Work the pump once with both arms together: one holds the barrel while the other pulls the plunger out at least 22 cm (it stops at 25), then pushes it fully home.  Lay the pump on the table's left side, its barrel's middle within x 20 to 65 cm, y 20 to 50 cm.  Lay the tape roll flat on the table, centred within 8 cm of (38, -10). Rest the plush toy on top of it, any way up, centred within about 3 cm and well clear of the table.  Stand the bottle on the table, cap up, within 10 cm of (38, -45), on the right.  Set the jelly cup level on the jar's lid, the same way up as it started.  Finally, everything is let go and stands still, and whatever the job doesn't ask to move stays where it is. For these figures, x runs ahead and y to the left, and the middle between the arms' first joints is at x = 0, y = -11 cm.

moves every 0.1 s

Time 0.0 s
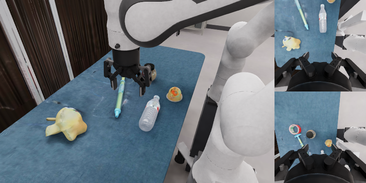C538 R542591482499600501592501460085e652509432 L493593363500600500593500463085e602510318

R485513504500498500470 L496512517500498500470
R471527507500495500470 L492525534500496500470
R455542511500492499470 L489540554500493500471
R446556512499490497484 L488553567500492498486
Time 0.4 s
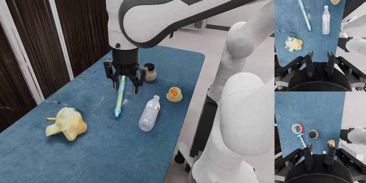C538 R536595484496600502593505463056e645507435 L490597371497600501594504466055e598507321

R439564512498489496500 L487561573499491496500
R435565512498488495500 L486563574499490496500
R433563513498488496500 L484561574500490495500
R432562514498488496500 L482558575501490496500
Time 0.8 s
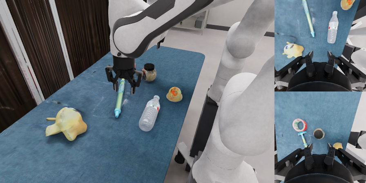C538 R520612488497600502596503472055e623501445 L487613391496600499597503474055e580502331

R432561514498489497500 L481556576501490496500
R432560515498489497500 L481556577501490496500
R432560514498489498500 L481557576500490496500
R432561514498489498500 L480558575499490497500
